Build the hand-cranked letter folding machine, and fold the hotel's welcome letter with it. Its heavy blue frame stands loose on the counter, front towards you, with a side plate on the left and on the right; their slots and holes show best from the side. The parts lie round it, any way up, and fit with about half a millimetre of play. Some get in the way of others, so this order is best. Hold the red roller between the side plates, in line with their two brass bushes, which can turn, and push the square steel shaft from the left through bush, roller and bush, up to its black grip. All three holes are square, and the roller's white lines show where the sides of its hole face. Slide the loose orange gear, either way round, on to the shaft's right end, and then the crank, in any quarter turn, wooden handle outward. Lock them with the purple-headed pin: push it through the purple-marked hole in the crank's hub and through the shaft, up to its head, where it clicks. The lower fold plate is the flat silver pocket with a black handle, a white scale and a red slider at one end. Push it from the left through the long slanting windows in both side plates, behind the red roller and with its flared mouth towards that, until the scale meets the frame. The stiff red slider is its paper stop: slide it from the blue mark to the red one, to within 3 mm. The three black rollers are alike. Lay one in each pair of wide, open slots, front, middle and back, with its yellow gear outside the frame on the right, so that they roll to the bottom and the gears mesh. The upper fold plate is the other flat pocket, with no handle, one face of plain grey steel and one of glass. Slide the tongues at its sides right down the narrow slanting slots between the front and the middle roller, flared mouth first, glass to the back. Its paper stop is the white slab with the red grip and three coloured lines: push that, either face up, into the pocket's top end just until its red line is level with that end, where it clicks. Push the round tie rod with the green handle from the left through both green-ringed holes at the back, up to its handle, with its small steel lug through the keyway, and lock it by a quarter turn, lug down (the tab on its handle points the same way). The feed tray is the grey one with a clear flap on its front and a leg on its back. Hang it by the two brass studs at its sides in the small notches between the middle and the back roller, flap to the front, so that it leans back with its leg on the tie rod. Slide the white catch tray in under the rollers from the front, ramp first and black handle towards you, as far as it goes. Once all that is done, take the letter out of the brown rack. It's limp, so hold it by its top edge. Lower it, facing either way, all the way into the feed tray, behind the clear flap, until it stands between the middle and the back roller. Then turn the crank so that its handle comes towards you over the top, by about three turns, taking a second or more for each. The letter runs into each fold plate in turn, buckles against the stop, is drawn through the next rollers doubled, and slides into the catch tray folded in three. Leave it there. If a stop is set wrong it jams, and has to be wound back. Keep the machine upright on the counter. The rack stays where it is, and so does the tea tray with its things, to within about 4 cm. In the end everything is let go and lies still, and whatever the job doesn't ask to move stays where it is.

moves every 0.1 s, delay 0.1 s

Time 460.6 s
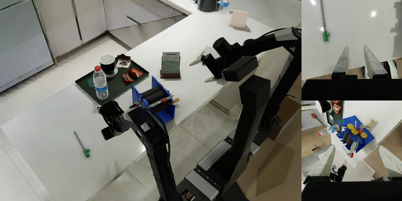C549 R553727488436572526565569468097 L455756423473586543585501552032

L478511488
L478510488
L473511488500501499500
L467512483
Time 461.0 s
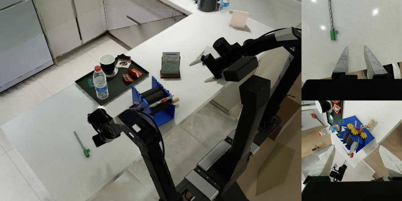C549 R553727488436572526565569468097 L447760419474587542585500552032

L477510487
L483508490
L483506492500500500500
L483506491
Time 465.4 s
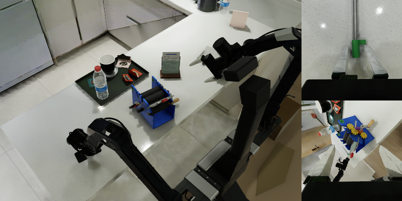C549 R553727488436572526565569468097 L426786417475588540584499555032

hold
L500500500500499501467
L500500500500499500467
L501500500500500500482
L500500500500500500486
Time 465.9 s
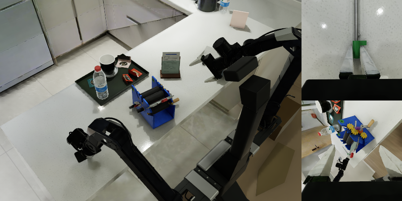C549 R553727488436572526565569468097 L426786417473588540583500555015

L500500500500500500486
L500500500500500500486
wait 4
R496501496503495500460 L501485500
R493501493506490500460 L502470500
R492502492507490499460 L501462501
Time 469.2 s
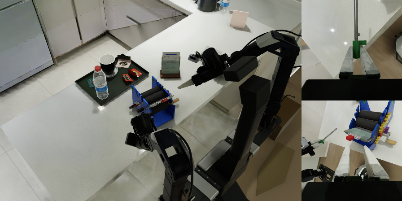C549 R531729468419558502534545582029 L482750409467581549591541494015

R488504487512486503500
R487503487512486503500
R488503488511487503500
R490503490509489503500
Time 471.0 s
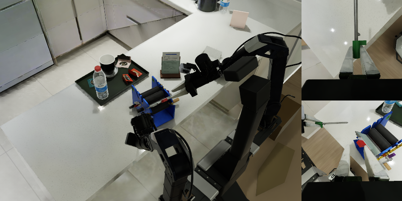C549 R522731459415552490496513599029 L482750409466581549591541494015

R488504489512488505500
R488505489513488504500
R488502489513488505500
R487501488513487506500
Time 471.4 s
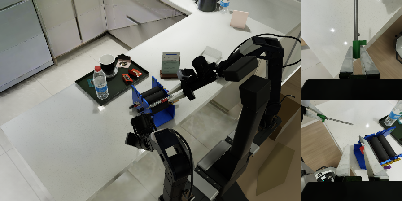C549 R518732455414549484478493597029 L482750409466581549591541494015

R488502489513488506500
R488503489512489506500
R488502489512488506500
R487502489513488507500
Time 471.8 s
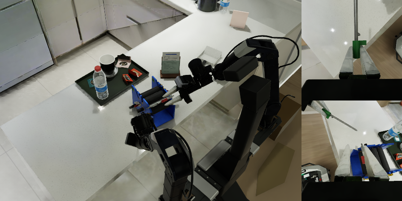C549 R513733450414545478462472588029 L482750409466581549591541494015

R487502489513489507500
R488502488513489507500
R488502488513489508500
R487502489512489508500
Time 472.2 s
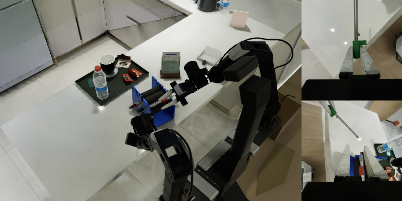C549 R509733446413541472453451573029 L482750409466581549591541494015

R488503489512489508500
R488503490513490508500
R488502489513490508500
R487501488513489509500
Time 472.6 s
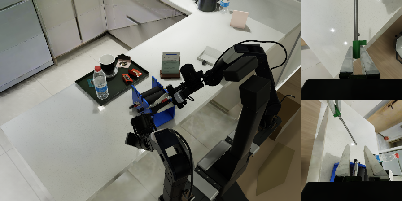C549 R503734441414537465449431551029 L482750409466581549591541494015

R487501488513490509500
R487502489512490509500
R488502488512490509500
R488503490513491510500
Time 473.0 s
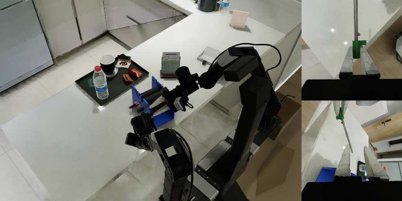C549 R499735437415533459453416528029 L482750409466581549591541494015

R488504489513490510500
R488506489512490510500
R491511493507494506500
R495515496503498502500
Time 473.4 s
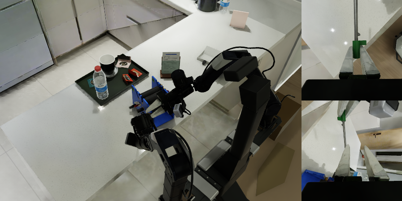C549 R495736433417530454462408510029 L482750409466581549591541494015

R498516498502499501500
R499513498
R500512499501499500500
R500510499
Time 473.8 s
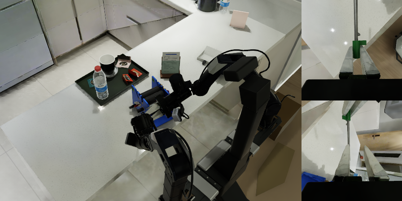C549 R494741433417529453464407506029 L482750409466581549591541494015

R500509499501499501500
R500509499
R500511499
R500508500
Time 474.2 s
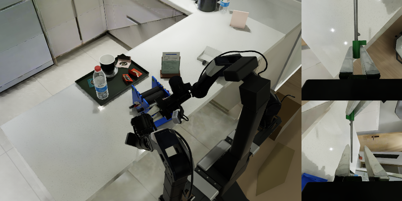C549 R493744432417529452465406505029 L482750409466581549591541494015

R501504500
hold
hold
hold
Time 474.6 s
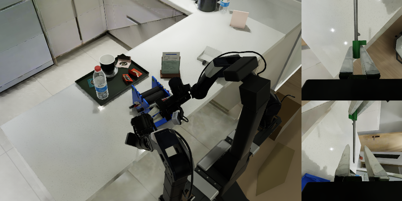C549 R493745432417529452464407505029 L482750409466581549591541494015

hold
R491503494502501500500
R483505489503502500500
R481506486503502500500
R485506488
R488504491502501499500
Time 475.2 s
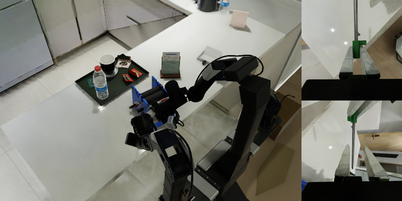C549 R488746429416530455465406503029 L482750409466581549591541494015

R490503494
R492503494
R492504496
R493505497
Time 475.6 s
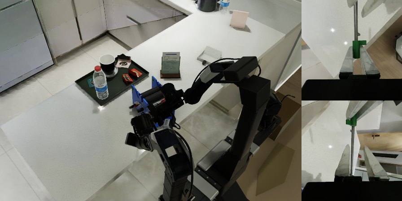C549 R484747426416531456465406502029 L482750409466581549591541494015

R493504496
R493503496
R496503497
R498502499
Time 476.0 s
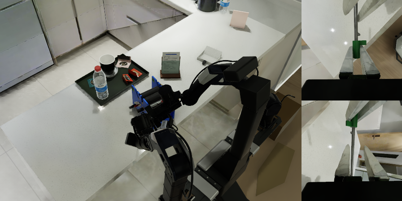C549 R482748425416531456465406501029 L482750409466581549591541494015

hold
hold
hold
hold
hold
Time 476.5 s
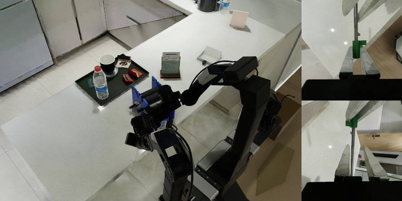C549 R482748425416531456465406501029 L482750409466581549591541494015

hold
hold
hold
R500500500500500500471
R500500500500500500471
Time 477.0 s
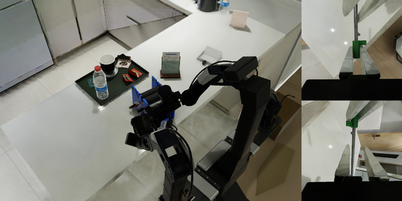C549 R482749425416532457464407501021 L482750409466580549591541494015

R500499499500500501486
R500498499500500501494
R500498499500500501494
R500498499500500501494
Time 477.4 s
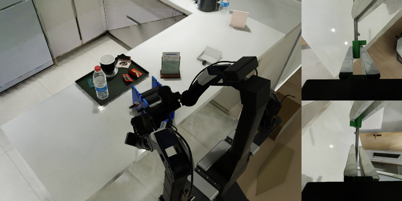C549 R482750425416532457463407502007 L482750410466580549591542495015

hold
hold
hold
hold
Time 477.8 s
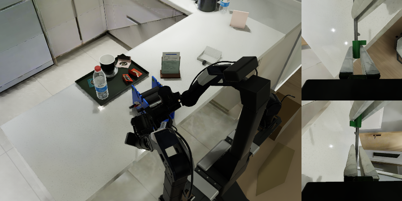C549 R482750425416532457464407502006 L482750410466580549591542495015

L501500500500501500518
L501500500500501500518
L504489494500500500513
R500501502 L508477487
R500501502 L511468485
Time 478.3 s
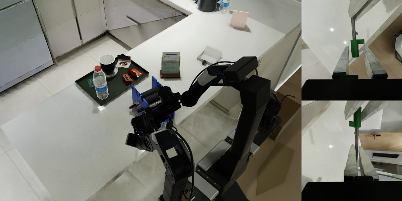C549 R482750424416532457464407501006 L484747406468582547591540493031

R500501502 L511467485
L506480491
L501491498
L499498501
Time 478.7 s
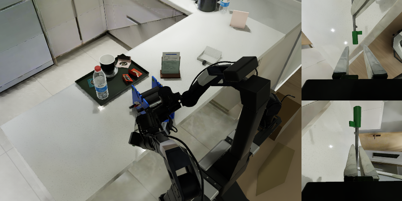C549 R482750424416532457464407501006 L487739403467580549591541494031

hold
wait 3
L500498500504494495505
L500496500508489490505
L499495500509488489500
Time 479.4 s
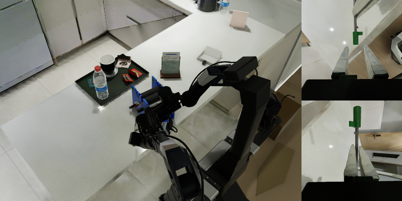C549 R482750424416532457464407501006 L487739403469580551594535503035

L498494499510487489500
R499487501497505497494 L498494499510487489500
R498474502494509495494 L498494499510487489500
R498462501493511496494 L498494499510487489500
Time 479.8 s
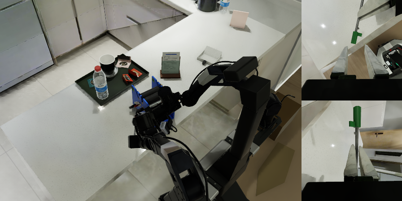C549 R482749426415534460460409506006 L487737403472579555596519522035

R498455499493511498494 L498495499509488489500
R499459499494511497494 L498496499509488489500
R499464500494511496494 L498495499509487489500
R499476498496506497494 L498497498506492493500
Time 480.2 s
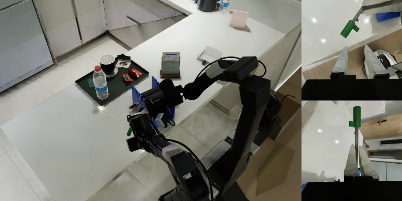C549 R481735427411536472457412522006 L486735403474576560592499540035

R500487497 L498497499506493494500
R500497499 L499496499508489490500
L499495499510487489500
L498495498510487489500
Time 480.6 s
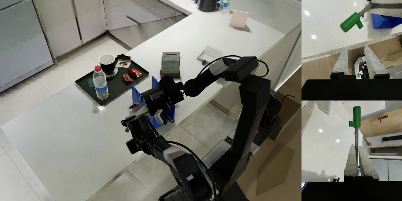C549 R481730426411537473457413525006 L486733403475572565582480553035

L498495498509488489500
L498495498509488489500
L498495499510488489500
L499495499509487489500
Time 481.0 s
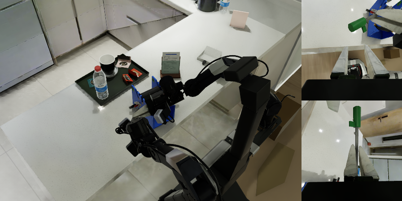C549 R481730426411537474457413525006 L486731403476568569569462562035

L499496498509487489500
L499495499510488489500
L498495498509488489500
L498495499509488489500
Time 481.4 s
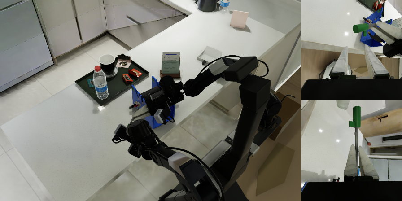C549 R481730426411537473457413525006 L485730403474563573549443567035

L499495499510487489500
L499496498509488490500
L499496498509488490500
L498495499509487489500
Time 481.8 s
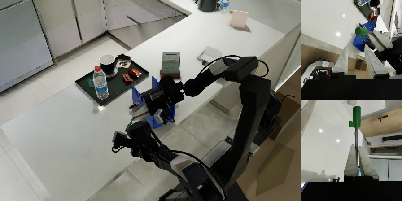C549 R481730426411537473457413525006 L485728403471558576525428565035

L499495499509488489500
L500495499509489490500
L500495499509488490500
L500495499510488489500
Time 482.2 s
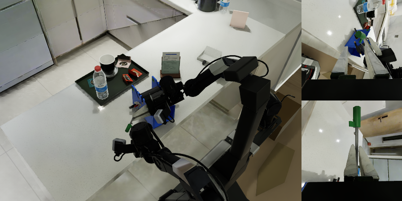C549 R481730426411537473457413525006 L484725402465553577497417556035

L500495500510489490500
L499496499509488490500
L500496499509488489500
L501495499509489489500
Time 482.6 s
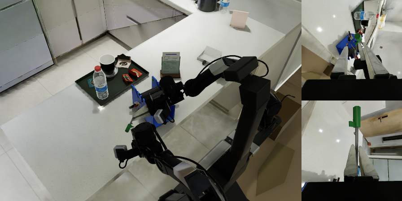C549 R481730426411537473457413525006 L483724402460550577476413544035

L501495500509489490500
L500495500509488490500
L501497500505494494500
hold
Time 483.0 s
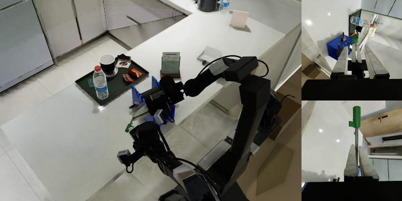C549 R481730426411537473457413525006 L483722402455547576457414528035

hold
hold
L494505508
L488510515501500500500
L487515516
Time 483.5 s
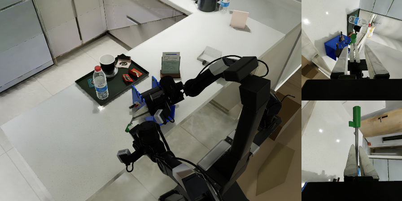C549 R481730426411537473457413525006 L482722404454545577457413525035

L489515512
L492511510500500499500
L495507505
L496506504
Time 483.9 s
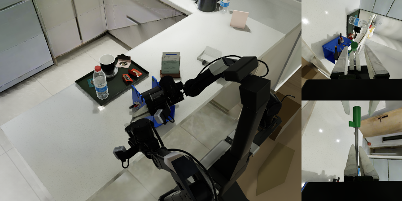C549 R481730426411537473457413525006 L478726410455546577456414525035

L496505505
L496506506
L496507505
L496506505
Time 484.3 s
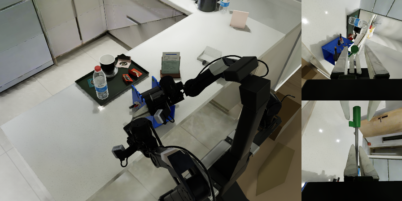C549 R481730426411537473457413525006 L477727411455545577456414525035

L496506505
L497505503
L499504501
hold
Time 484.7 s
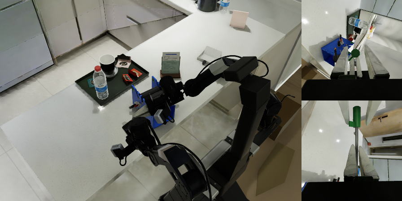C549 R481730426411537473457413525006 L476728413455545577456414525035

hold
hold
L500501500500500500464
L500501500500500500464
L499501500500500500479
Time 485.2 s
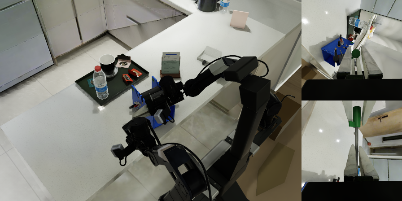C549 R481730426411537474457413525006 L476729413455546577456414525015

L499500500500500500486
L499500500500500500486
L499500500500500500486
hold
hold
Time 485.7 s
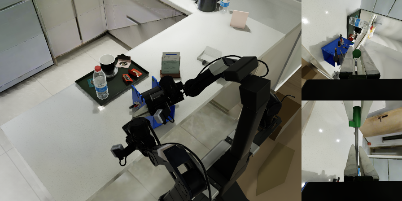C549 R481730426411537474457413526006 L476729413455546577456414525015

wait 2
R500501500500500500518
R500500501500500500518
R501500500500500500512
hold
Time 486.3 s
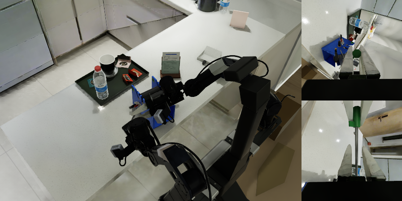C549 R481730426411537474457413526022 L475729413455546577456414526015

hold
hold
R510496503
R517492506
